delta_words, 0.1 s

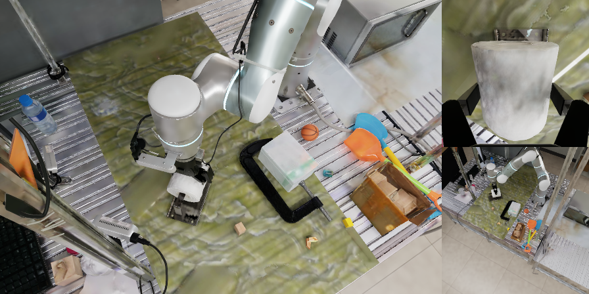R -54 906 348, 1 100 0, 96 -1 -29, 91. Camera 1003, 4 89 45, 100 -5 0

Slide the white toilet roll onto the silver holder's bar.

R left 5 down 4 near 13 tipaway 0 close 38
